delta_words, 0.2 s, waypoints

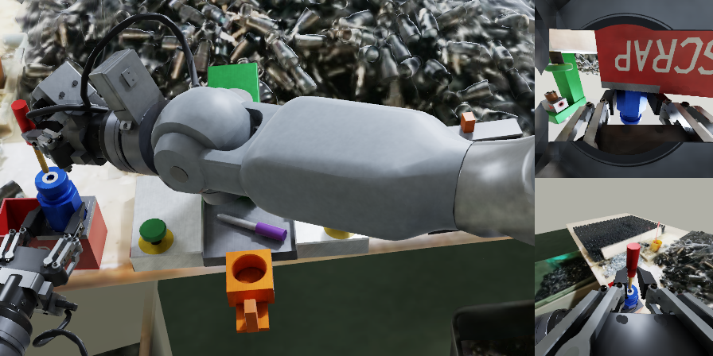R -319 616 662, -77 40 50, 55 0 84, 18. L -321 758 667, 22 0 98, -98 2 22, 49. Camera 850, -5 73 68, 100 7 0

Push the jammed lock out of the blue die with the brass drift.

R right 3 down 7 away 1 tipnear 2 close 18 L left 1 down 2 tipaway 0 close 44
